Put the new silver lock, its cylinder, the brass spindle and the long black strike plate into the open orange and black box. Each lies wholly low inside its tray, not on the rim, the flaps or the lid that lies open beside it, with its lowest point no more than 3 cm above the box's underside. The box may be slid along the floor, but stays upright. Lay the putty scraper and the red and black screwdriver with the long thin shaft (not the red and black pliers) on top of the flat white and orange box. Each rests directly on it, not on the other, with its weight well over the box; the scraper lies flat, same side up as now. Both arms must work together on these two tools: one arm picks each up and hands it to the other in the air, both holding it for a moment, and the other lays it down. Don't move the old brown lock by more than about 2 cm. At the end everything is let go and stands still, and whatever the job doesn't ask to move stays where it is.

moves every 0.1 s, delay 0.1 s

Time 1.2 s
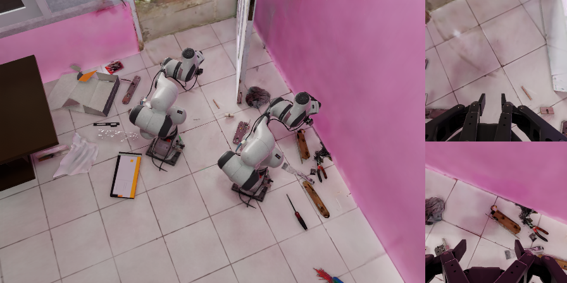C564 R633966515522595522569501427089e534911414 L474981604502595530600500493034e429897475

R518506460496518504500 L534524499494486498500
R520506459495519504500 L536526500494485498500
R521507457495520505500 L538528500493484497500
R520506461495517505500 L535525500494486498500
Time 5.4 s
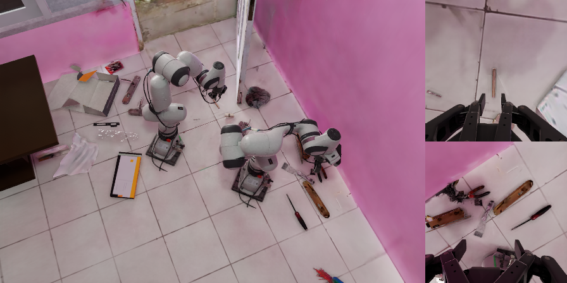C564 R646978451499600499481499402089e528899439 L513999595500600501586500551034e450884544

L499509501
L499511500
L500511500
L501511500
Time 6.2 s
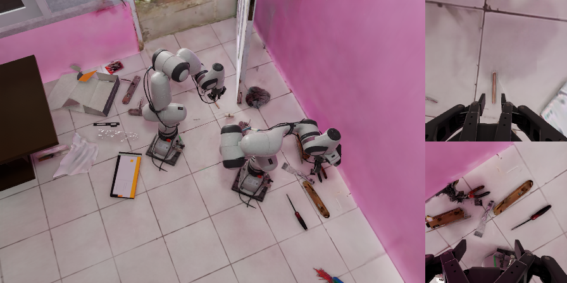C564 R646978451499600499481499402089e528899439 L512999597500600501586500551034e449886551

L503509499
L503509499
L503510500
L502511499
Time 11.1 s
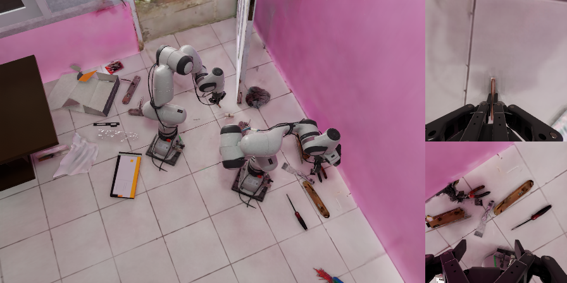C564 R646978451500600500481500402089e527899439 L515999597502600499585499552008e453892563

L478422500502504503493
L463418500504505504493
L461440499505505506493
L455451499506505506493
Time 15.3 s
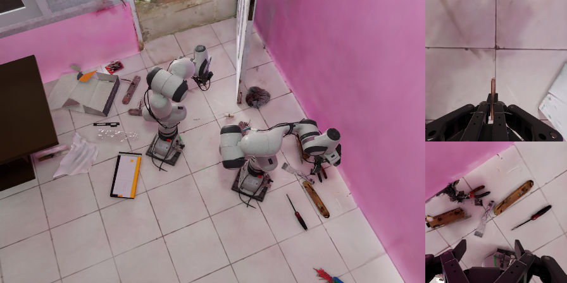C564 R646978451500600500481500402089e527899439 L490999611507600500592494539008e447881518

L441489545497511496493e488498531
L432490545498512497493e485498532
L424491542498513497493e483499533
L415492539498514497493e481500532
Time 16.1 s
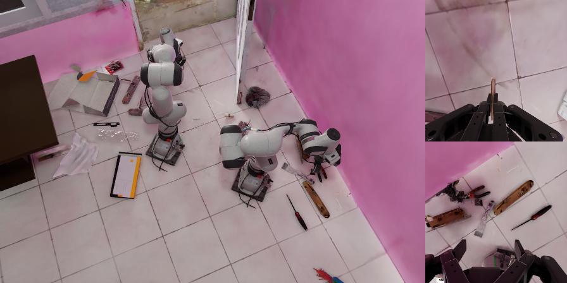C564 R646978451500600500481500402089e527899439 L445999635517598498597483518008e439880533

L386498503500513498493e472504524
L384499493500514498493e472504522
L384500483500513498493e472505520
L385501473499513499493e472506518
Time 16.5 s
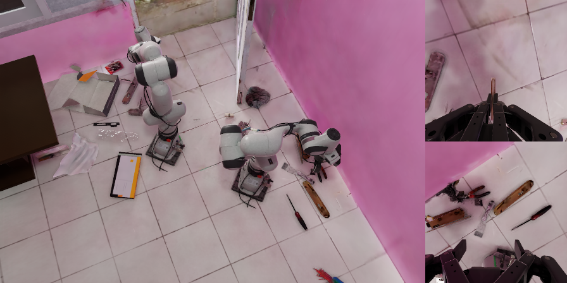C564 R646978451500600500481500402089e527899439 L411999637521598499598479507008e431881538

L389502465499513499493e472506516
L394502457499512500493e473506513
L400502451499512500493e473507511
L408502446498511500493e474507509
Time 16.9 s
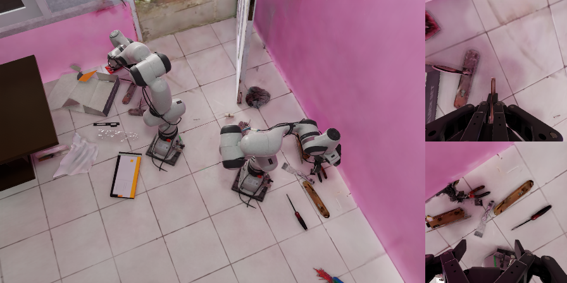C564 R646978451500600500481500402089e527899439 L378999628523597500597477496008e424882541

L416502443497510500493e475507507
L425502442497510499493e477506506
L434501443497509499493e479506505
L443501446497508499493e481506504
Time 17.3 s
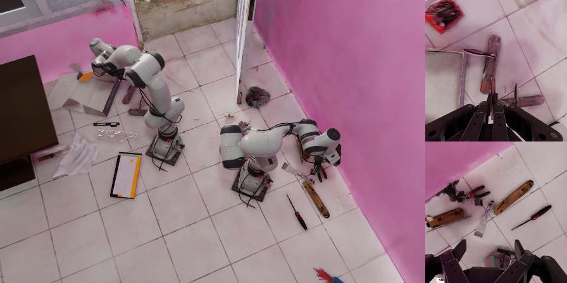C564 R646978451500600500481500402089e527899439 L352999613523597500597477488008e417884542

L453501450496507500493e484505504
L463500457496507500493e487504503
L472500465496506500493e490504503
L481500475496505500493e492503503
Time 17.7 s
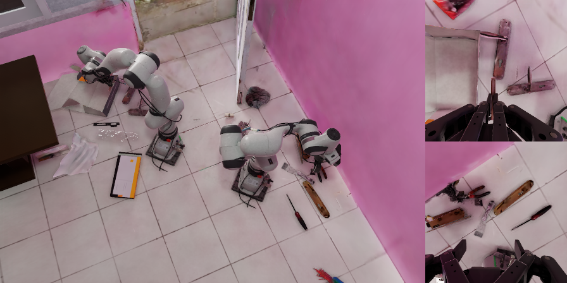C564 R646978451500600500481500402089e527899439 L338999600524597500596477483008e413885542

L489500483495503500493e495502504
L494500488495503500493
L496500490495502500493
L497500491495502500493
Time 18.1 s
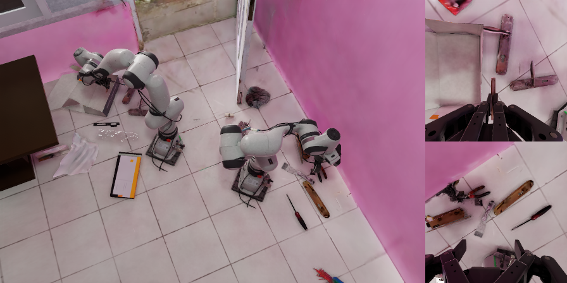C564 R646978451500600500481500402089e527899439 L335999597524597499595477481008e412885542

L497500491495502500493
L497500491495502500493
L498499493496501500493
L498500496
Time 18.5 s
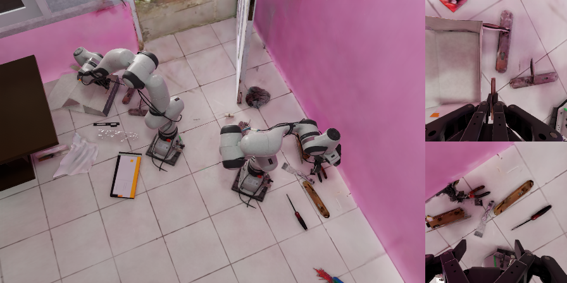C564 R646978451500600500481500402089e527899439 L335999595524597497595476480008e412885543

hold
hold
hold
hold
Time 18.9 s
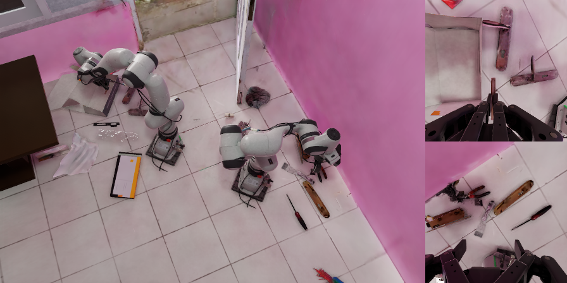C564 R646978451500600500481500402089e527899439 L334999595524597495595476480008e411886543

hold
hold
L492509501500500498493
L483519502500501497493
L474530504499501495493
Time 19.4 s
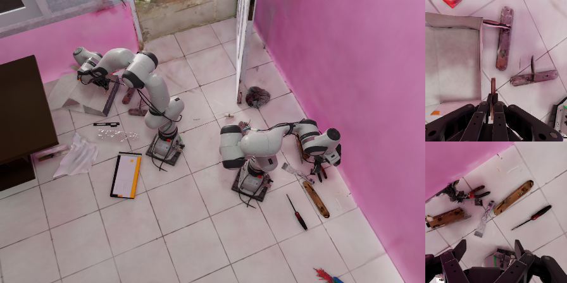C564 R646978451500600500481500402089e527899439 L333999594524597494595475481008e410886544

L468538506500502493493
L467541508501502492493
L470545509502502492493
L475548509503502493493
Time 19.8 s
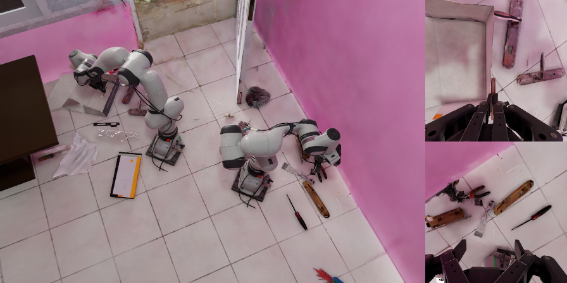C564 R646978451500600500481500402089e527899439 L326999594528596490594471482008e402892552

L479549509504502494493
L486550509504502495493
L490551510505502497493
L493549510506501498493
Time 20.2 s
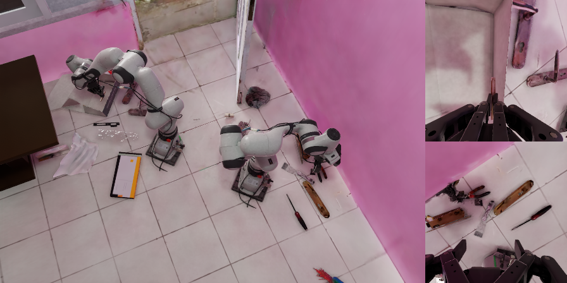C564 R646978451500600500481500402089e527899439 L321999594532594488592466482008e393901560

L494538510506501499493
L495533509506501500493
L495528509507501500493
L495525510507500500493
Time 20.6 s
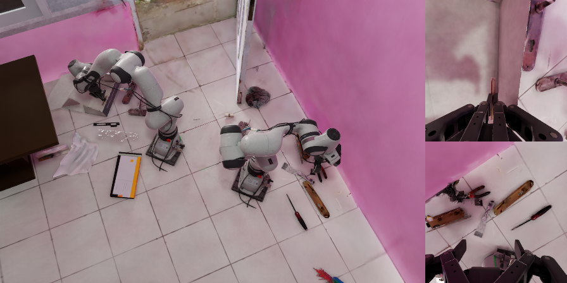C564 R646978451500600500481500402089e527899439 L321999594533593486592464481008e389907564

L496524509507500500493
L496521508507500500493
L496519508507500500493
L496516508507500500493
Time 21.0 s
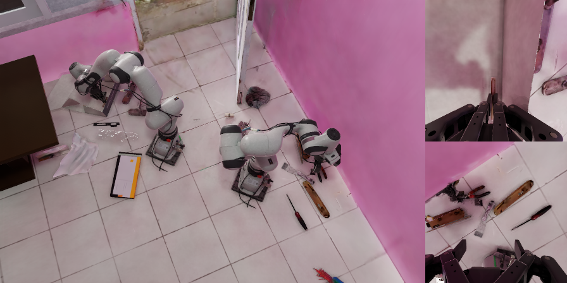C564 R646978451500600500481500402089e527899439 L321999595534593487591464481008e387910565

L496515508507500501493
L496515508507500501493
L497515508507500500493
L498512508506500500493
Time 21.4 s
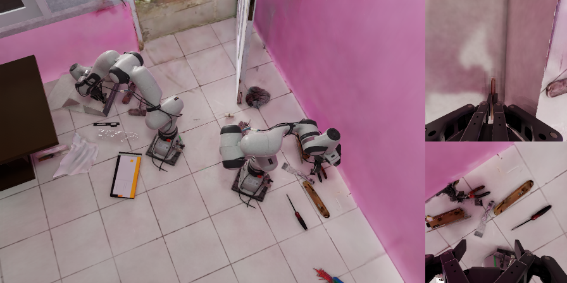C564 R646978451500600500481500402089e527899439 L320999595533593487592465481008e386911566

L497509508506500500493
L497506508507500500493
L497505508507500501493
L497505508507500500493
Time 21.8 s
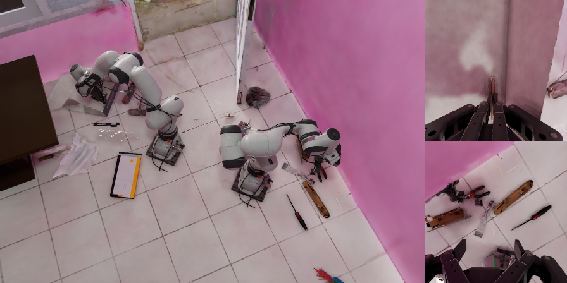C564 R646978451500600500481500402089e527899439 L320999595534593487591464481008e385912566

L498505508507500500493
L499504505505500500493
L499503503503500500493
L500502501
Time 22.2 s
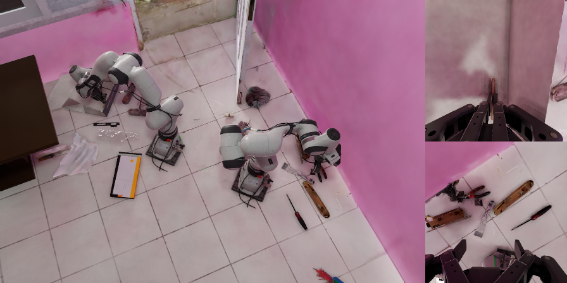C564 R646978451500600500481500402089e527899439 L319999596534594491591465479008e384912566

hold
hold
hold
hold
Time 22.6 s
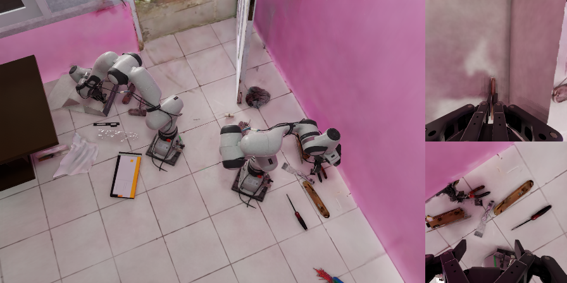C564 R646978451500600500481500402089e527899439 L319999597534594492591465479008e384913565

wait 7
L501499499500500500514
L501499499500500500513
L501499500500500501512
hold
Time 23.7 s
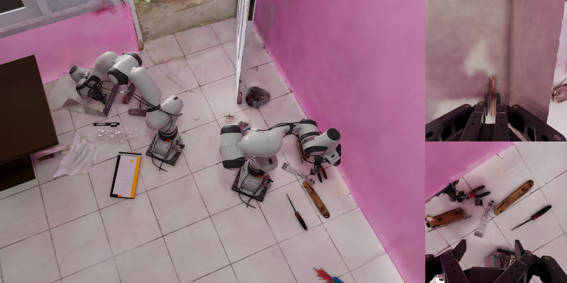C564 R646978451500600500481500402089e527899439 L320999597534594492591465479019e384912565

L499484500
L498469500
L495447500
L495429499
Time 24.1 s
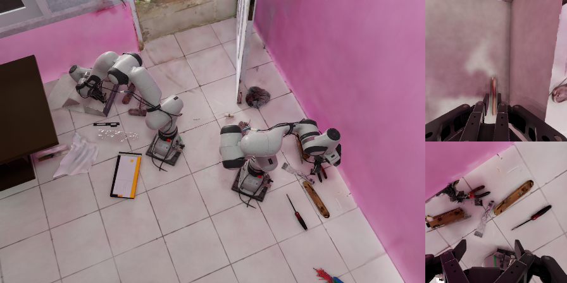C564 R646978451500600500481500402089e527899439 L318999598532594493592467479020e385911565

L498417498498501499500
L499412497497502499500
L513428497496507500500
L527447497495511501500
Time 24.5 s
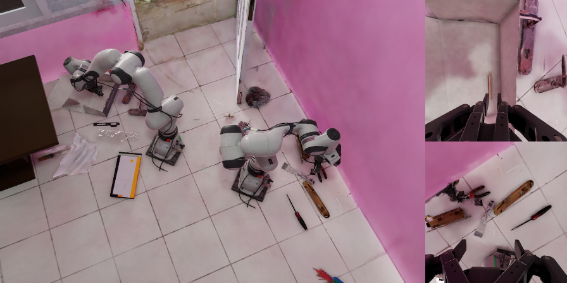C564 R646978451500600500481500402089e527899439 L317999599532595495591468476020e391903560

L536465497495513501500
L547481497495516501500
L551490495496518501500
L551495494497519502500
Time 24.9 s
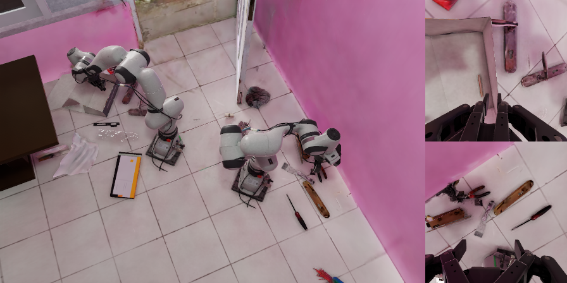C564 R646978451500600500481500402089e527899439 L326999601530595489588468465020e399895556

L550497495498520503500
L549497495499520504500
L548496496499520504500
L547495496500520505500
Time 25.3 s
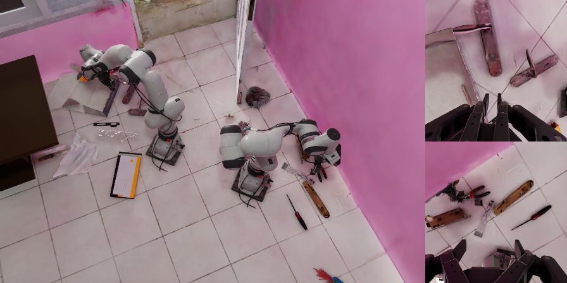C564 R646978451500600500481500402089e527899439 L341999601527595483581468451020e407890553

L546495497500520505500
L543495497501519505500
L531495496500515504500
L525495495500513503500
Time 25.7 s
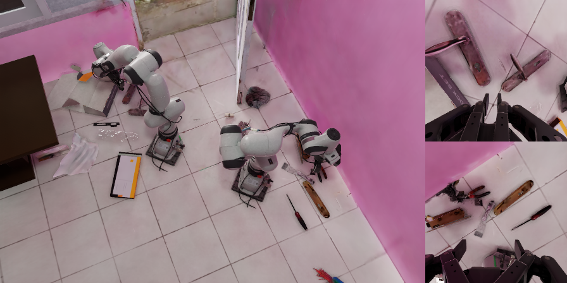C564 R646978451500600500481500402089e527899439 L354999602522595479573470438020e414886548

L519495495500512503500
L516496496500511503500
L514496497500510504500
L511496498500509504500
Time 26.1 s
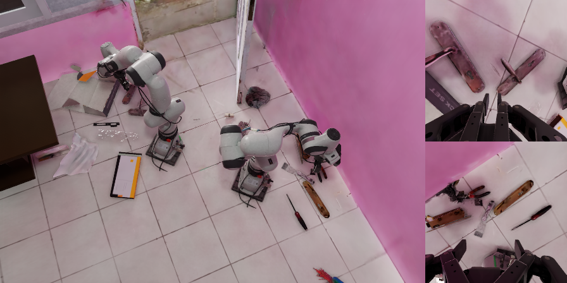C564 R646978451500600500481500402089e527899439 L363999602518596478565471430020e419884544

L506495498500506503500
L504495498500506503500
L503495498500506503500
L503496498500506503500
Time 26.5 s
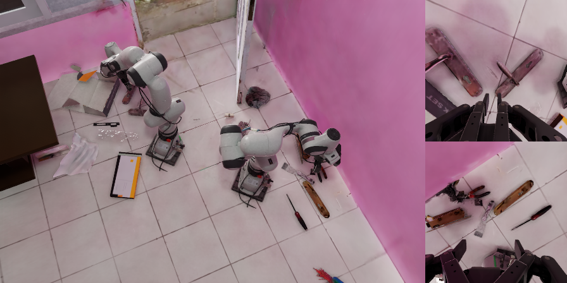C564 R646978451500600500481500402089e527899439 L367999602517596478562472427020e421883542

L504496498499506503500
L504496498499506503500
L501495499499505503500
L498495499500504503500
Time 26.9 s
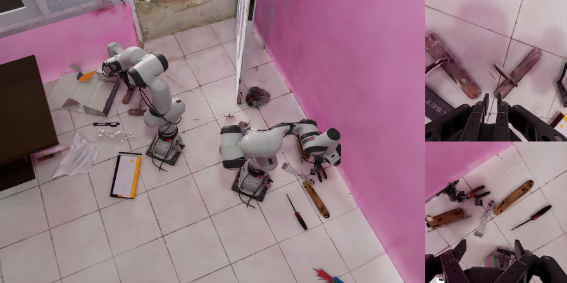C564 R646978451500600500481500402089e527899439 L370999602515596477560472425020e422883541

L495495499500503503500
L494496498500502503500
L494496498499502502500
L494496498499502502500
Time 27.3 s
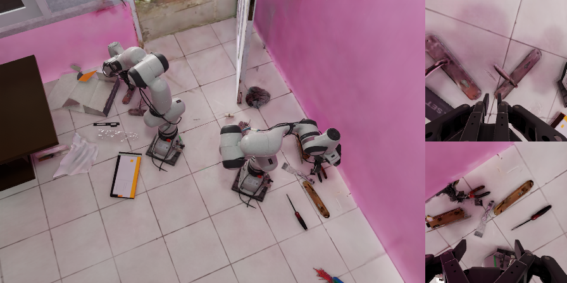C564 R646978451500600500481500402089e527899439 L370999602515596477559473424020e422882540

L495496498
L496497499
L498498499
hold
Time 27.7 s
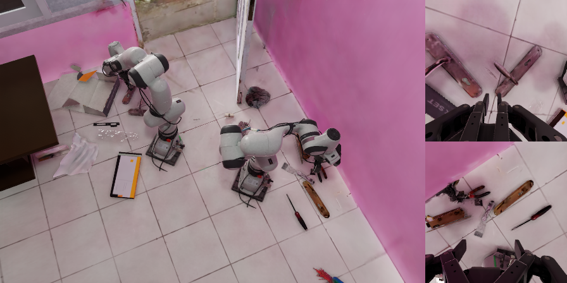C564 R646978451500600500481500402089e527899439 L369999602513596477558474423020e423882540

hold
hold
hold
hold
L503500502500501500500e500500501
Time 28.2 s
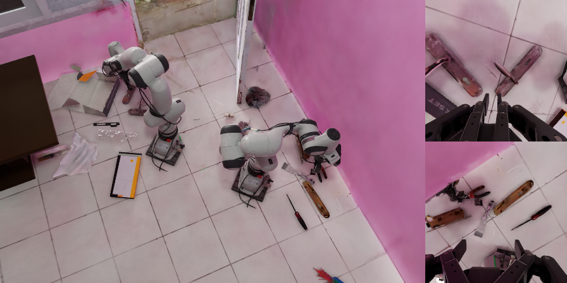C564 R646978451500600500481500402089e527899439 L369999601512596477558474423020e423882540

L509501509500505501500e502500503
L519503519500510501500e504500505
L533506531501516502500e506501508
L546509541502523503500e509501510
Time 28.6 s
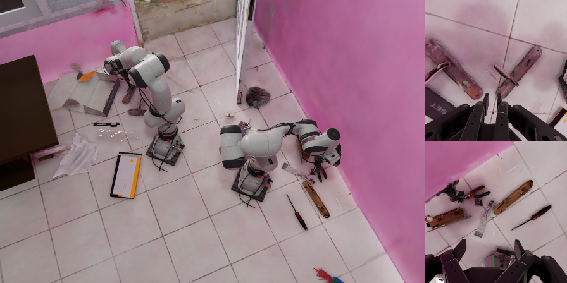C564 R646978451500600500481500402089e527899439 L372999604511596476554474420020e424882540

L561513549503529504500e512501512
L576516554503534505500e515501514
L591517554504539505500e518502514
L605519551505543504500e520502514
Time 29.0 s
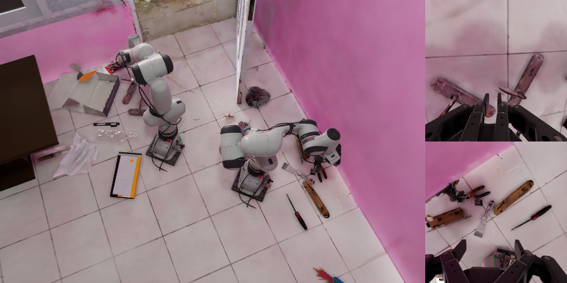C564 R646978451500600500481500402089e527899439 L391999618499597477530478407020e428882543

L619520545506546503500e523502513
L630520534506549502500e526502511
L640520521506551501500e528502509
L599515510505536500500e520502506
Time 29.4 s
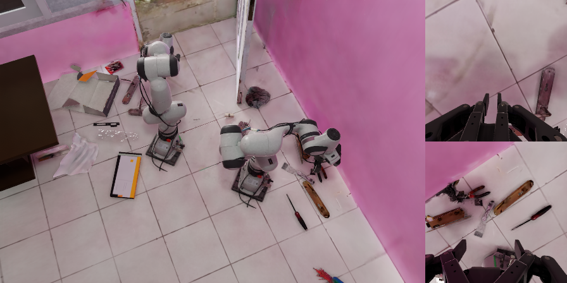C564 R646978451500600500481500402089e527899439 L428999630486598486485484403020e435883545

L603515499505537500500e522502504
L609515489505540499500e524502501
L629517474506547498500e529502499
L599514476504535498500e523502499
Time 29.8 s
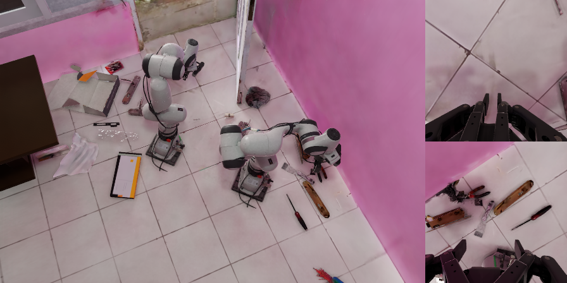C564 R646978451500600500481500402089e527899439 L463999629482598498446488416020e442883545

L599514463503536498500e523502496
L596513453504538497500e523502494
L605514438504543496500e525502491
L606515422503544496500e526502488
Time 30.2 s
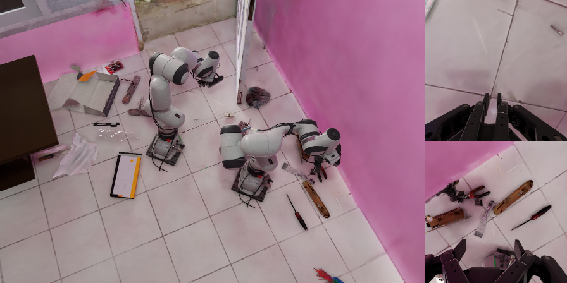C564 R646978451500600500481500402089e527899439 L496999616485598509417493444020e449883543

L595514416502542496500e524503487
L578513419502538497500e521502487
L561511427501534497500e517502489
L546510438501528497500e514502491
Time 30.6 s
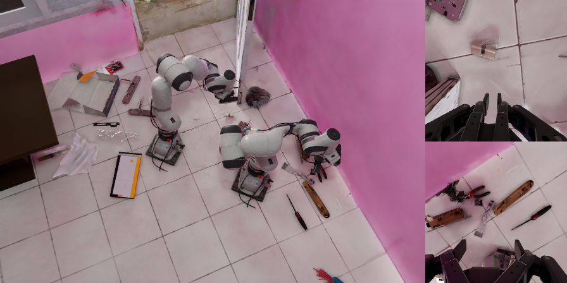C564 R646978451500600500481500402089e527899439 L525999589494598516401497483020e455883538

L532509452500522497500e511502493
L520507468500515498500e508502496
L510506483499509499500e506501499
L505505494499504499500
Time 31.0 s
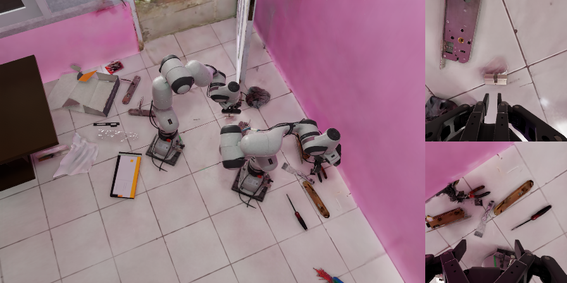C564 R646978451500600500481500402089e527899439 L534999574500598518400499504020e457884535

L502504500
L502504500
L502504500
L502504500
